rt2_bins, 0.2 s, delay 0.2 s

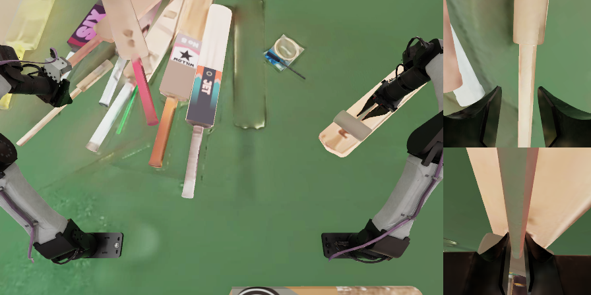R 413 -480 57, -8 22 -97, -73 -67 -9, 16. L 500 574 30, 49 -19 -85, -59 -79 -16, 45. Camera 61 3 731, 33 0 -95, 0 -100 0

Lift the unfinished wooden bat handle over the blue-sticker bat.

0 126 129 138 113 115 125 150 128 128 128 128 128 128 126
